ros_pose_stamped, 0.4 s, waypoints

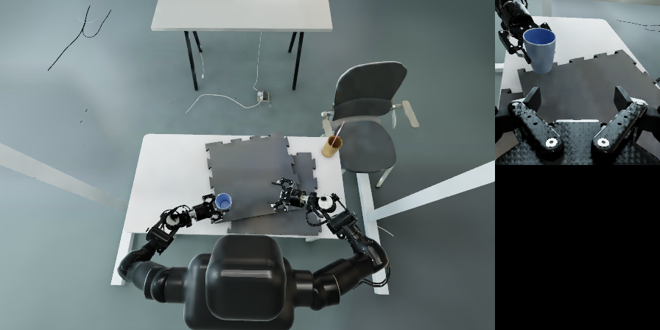R 366 -108 248, 28 84 -46, 96 -24 15, 88. L 334 107 133, 41 -84 -35, 90 45 -1, 72. Camera 72 -31 1303, 38 3 -93, 3 -100 -1
right_pose: {position: {x: 0.3665, y: -0.1082, z: 0.2477}, orientation: {x: -0.650, y: -0.556, z: -0.444, w: 0.268}}
right_gripper: {position: 0.0880}
left_pose: {position: {x: 0.3339, y: 0.1066, z: 0.1331}, orientation: {x: 0.430, y: 0.699, z: -0.305, w: 0.483}}
left_gripper: {position: 0.0716}

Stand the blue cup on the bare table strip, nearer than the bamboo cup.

right_pose: {position: {x: 0.3363, y: -0.0753, z: 0.2252}, orientation: {x: -0.639, y: -0.572, z: -0.396, w: 0.329}}
left_pose: {position: {x: 0.3354, y: 0.0472, z: 0.1390}, orientation: {x: 0.498, y: 0.650, z: -0.349, w: 0.456}}
left_gripper: {position: 0.0653}
